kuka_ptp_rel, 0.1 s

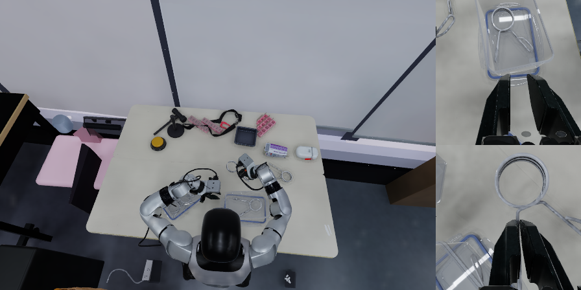R joints -71 -41 39 22 45 68 37, 370 -72 97, 28 55 -78, 74 -64 -19, 4. L joints -64 61 -41 -24 -45 48 -57, 234 23 145, -8 -71 -70, -99 11 0, 17. Camera -98 10 1175, 49 3 -87, 6 -100 1

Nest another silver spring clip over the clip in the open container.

R: PTP_REL {A1 0.12, A2 -2.65, A3 -0.35, A4 -4.71, A5 1.65, A6 2.63, A7 0.63}
R: GRIP(0.0)
L: GRIP(17.9)
